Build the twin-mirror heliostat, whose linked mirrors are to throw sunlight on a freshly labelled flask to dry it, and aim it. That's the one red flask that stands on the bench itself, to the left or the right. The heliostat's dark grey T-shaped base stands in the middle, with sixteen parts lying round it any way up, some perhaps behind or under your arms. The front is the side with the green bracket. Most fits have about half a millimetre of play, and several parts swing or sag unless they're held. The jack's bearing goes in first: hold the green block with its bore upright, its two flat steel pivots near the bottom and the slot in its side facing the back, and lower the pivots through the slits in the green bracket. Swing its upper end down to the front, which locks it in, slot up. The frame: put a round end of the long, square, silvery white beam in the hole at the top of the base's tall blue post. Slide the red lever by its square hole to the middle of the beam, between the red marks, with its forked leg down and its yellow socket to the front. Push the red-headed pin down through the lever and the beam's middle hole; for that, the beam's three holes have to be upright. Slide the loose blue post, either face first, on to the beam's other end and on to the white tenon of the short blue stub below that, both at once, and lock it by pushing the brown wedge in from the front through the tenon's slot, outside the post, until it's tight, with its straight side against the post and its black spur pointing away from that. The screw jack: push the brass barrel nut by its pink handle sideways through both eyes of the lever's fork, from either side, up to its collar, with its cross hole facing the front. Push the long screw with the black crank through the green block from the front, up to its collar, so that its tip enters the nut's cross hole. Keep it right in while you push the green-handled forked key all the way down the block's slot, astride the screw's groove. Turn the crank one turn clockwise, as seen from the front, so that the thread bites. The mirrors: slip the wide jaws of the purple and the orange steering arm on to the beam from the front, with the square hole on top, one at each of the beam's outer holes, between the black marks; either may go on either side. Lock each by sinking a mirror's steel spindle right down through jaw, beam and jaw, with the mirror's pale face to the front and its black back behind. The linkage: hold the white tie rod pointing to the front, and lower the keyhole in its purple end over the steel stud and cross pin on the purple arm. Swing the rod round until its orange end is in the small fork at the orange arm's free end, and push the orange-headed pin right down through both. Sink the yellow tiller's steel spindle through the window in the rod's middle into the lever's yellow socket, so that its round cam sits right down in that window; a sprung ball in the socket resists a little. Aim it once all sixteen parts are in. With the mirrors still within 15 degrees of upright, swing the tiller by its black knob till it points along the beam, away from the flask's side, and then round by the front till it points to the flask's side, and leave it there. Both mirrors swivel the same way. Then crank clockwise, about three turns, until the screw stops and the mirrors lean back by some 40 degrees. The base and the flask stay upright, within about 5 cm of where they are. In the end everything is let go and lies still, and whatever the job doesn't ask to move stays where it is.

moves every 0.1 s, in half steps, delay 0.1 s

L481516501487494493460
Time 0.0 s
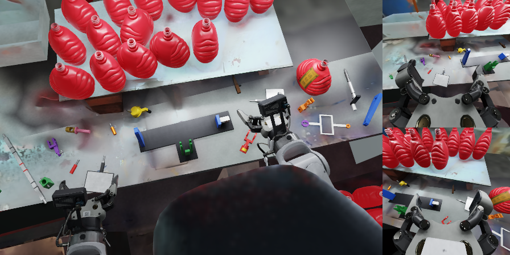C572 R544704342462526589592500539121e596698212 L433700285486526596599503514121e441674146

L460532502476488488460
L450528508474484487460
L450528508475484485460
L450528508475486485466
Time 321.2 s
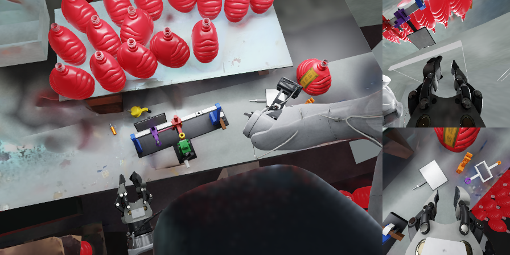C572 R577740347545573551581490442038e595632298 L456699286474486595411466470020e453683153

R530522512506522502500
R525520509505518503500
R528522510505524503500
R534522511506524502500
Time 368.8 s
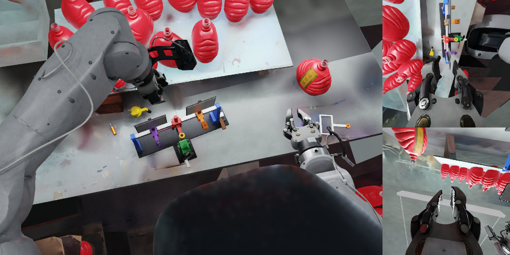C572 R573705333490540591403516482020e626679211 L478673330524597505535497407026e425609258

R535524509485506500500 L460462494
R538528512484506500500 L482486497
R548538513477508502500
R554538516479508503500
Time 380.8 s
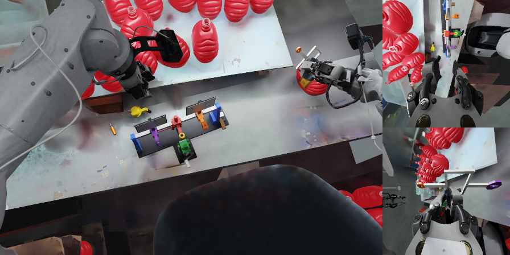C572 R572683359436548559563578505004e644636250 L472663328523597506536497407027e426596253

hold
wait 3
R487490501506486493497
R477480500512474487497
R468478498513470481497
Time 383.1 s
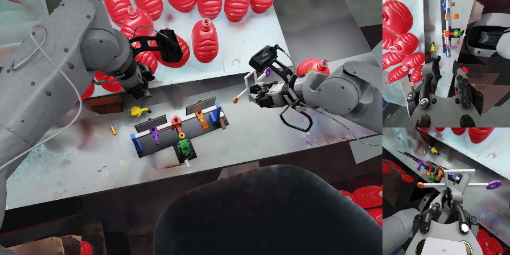C572 R535686335439575525565529570004e632615271 L472663328523597506536497407027e426596253

R452518461506476479497
R458514464502480484497
R462516465503480482497
R453520459506476477497
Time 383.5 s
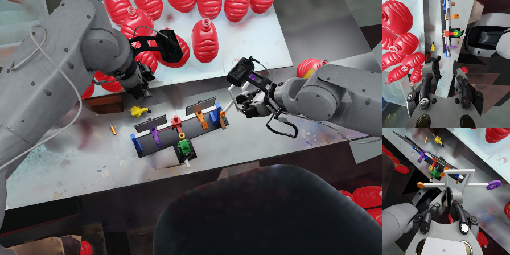C572 R528689329445581520558519579004e625609277 L472663328523597506536497407027e426596253

R460514465505480483497
R460516463505480483497
R452520461506476479497
R460516465504480485497
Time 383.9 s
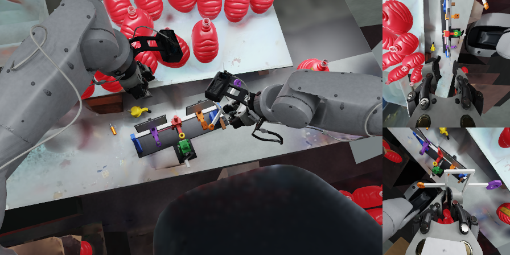C572 R519691322454587517548509587004e615603283 L472663328523597506536497407027e426596253

R460516465505480483497
R453518459506476479497
R459514466505480483497
R461516467505482483497
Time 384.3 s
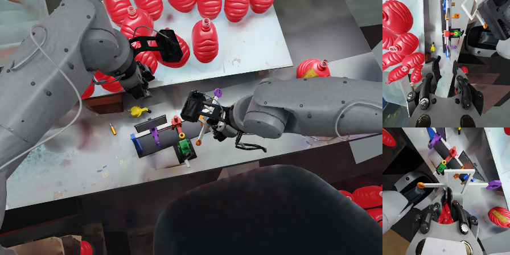C572 R510694315462592514535500594004e601598288 L472663328523597506536497407027e426596253

R452518461506478479497
R460514465502480484497
R461516467505480483497e432500513
R454518463506478479497e414500511
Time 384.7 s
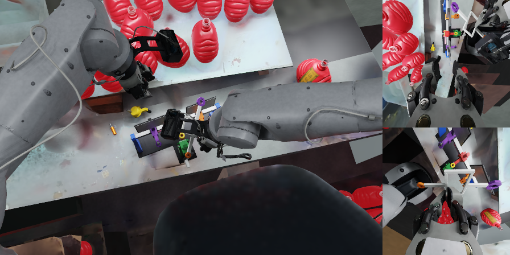C572 R503696309472595513522493597004e587595290 L472663328523597506536497407027e426596253

R458514464504482485497
R459514466505480483497
R452518461506476479497
R458514464504480485497
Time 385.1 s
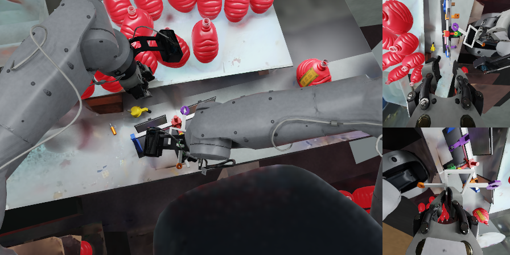C572 R495698303483597514507487599004e573594291 L472663328523597506536497407027e426596253

R460516465504480485497
R452518463506476479497
R459514466504482485497
R458514464505482483497
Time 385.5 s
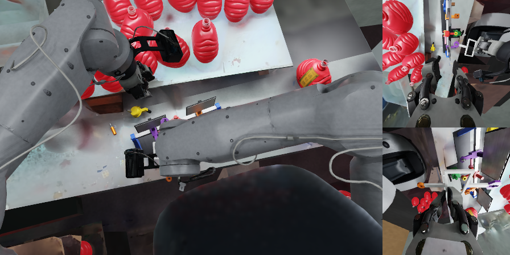C572 R486701296492598516491483598004e557595288 L472663328523597506536497407027e426596253

R452518461506476477497
R458516464504480485497
R483524477501482482497e455538497
R498534485497480472497e456552501
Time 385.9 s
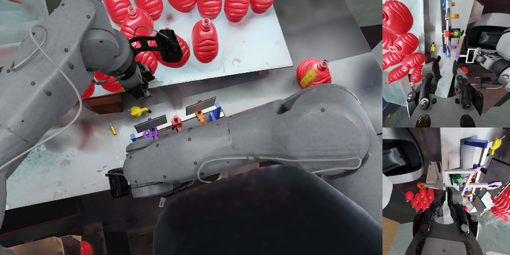C572 R479703290503598519476482595004e543598284 L472663328523597506536497407027e426596253

R513542489490486475497
R526538503491494481497
R533530515493498486497
R528526510493498488497
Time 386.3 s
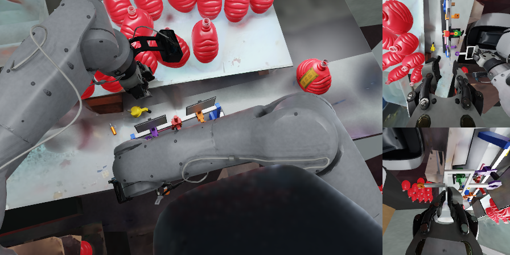C572 R482710290516597516465491593004e539606285 L472663328523597506536497407027e426596253

R521518506494498490497e505526514
R514518504497500495497e505524512
R506520500
R506518500499500498497
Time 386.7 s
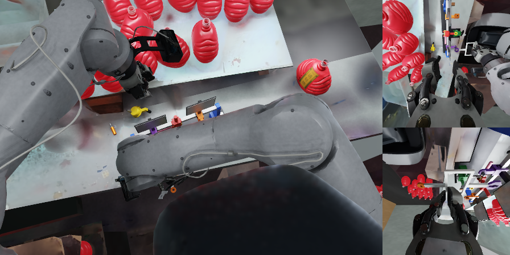C572 R486713291521597513464495593004e539610287 L472663328523597506536497407027e426596253

R508518502
R508518502499500496497
R506518502
R506514502
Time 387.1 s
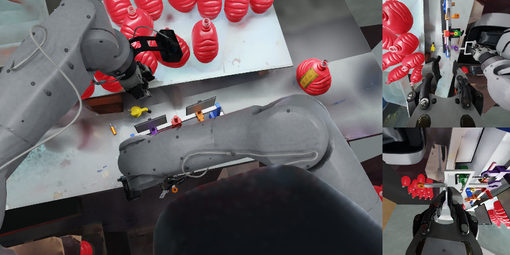C572 R487716292522597513464496593004e538611287 L472663328523597506536497407027e426596253

R504510499
R502506499
R502504499
R502504499
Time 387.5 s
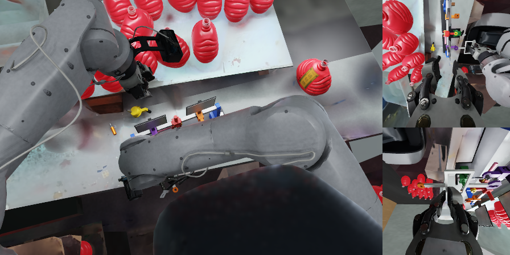C572 R487717292523597513464496593004e538612287 L472663328523597506536497407027e426596253

R502504499
R502504499
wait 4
R500504500
R500510500
R500514500
R500514500
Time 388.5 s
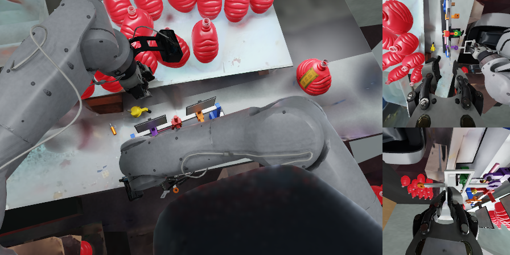C572 R487719292523597513464497593004e538613287 L472663328523597506536497407027e426596253

R500512500
R500512500
R500514500
R500514500
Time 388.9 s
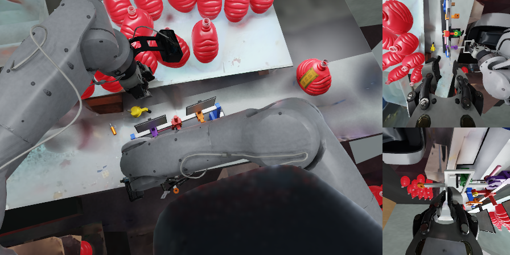C572 R487721292523597512463497593004e537615288 L472663328523597506536497407027e426596253

R500514500
R501514498498500499497
R500506500
R500498500
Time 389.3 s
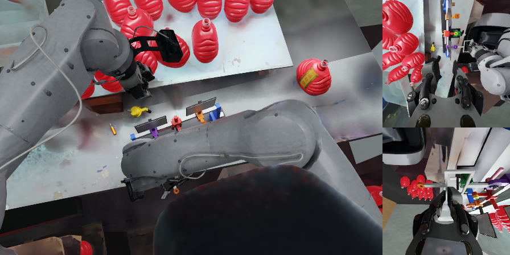C572 R487724292523597512463497593004e537616288 L472663328523597506536497407027e426596253

hold
hold
hold
hold
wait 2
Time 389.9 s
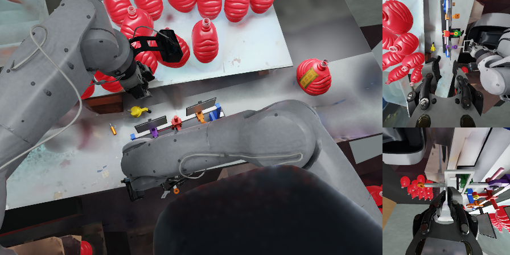C572 R487724292523597512463497593004e537616288 L472663328523597506536497407027e426596253

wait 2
R505500505500494500497
R508500508501486498497
R511502511501484498497
R513502512502484501497
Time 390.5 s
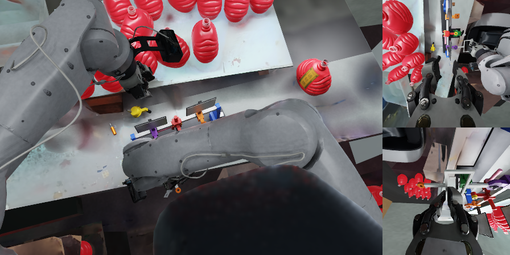C572 R488723293523596513457498590004e537616288 L472663328523597506536497407027e426596253

R511502511502488501497
R511500511501488498497e514506510
R511502511501484498497e515508512
R510504509498484499497
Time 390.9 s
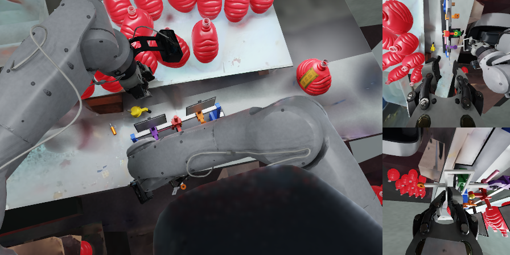C572 R490723295522596516448497585004e539615289 L472663328523597506536497407027e426596253

R510504509498484499497
R508502508500488500497
R510502509500488500497
R509502513500484500497
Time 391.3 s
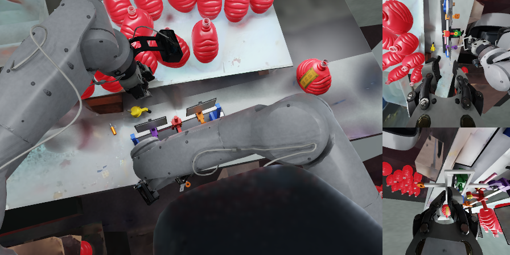C572 R492724296520596518439498579004e541615290 L472663328523597506536497407027e426596253

R511500513501484498497
R511500513502484499497
R510502511502488501497e516504508
R510502511500488500497e518506511
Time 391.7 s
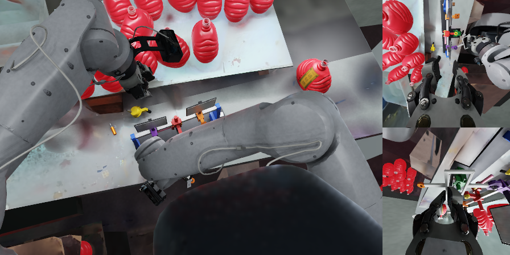C572 R494723299518596521430498572004e543614291 L472663328523597506536497407027e426596253

R508502510498486499497
R508502510498484499497
R509502513500484500497
R508502510500488500497
